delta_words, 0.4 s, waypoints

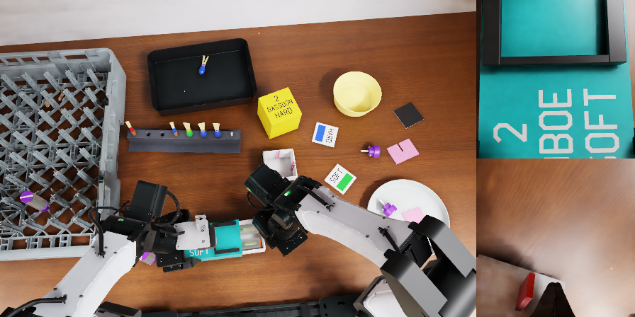R 61 880 146, -18 97 -15, 61 -1 -79, 0. L -109 879 141, 48 87 6, 12 0 -99, 75. Camera 915, -1 93 36, 100 1 0

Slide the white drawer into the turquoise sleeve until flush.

R left 58 up 14 tipnear 1 ccw 1 tipleft 10 open 1 L right 4 up 1 away 1 tipright 1 close 42
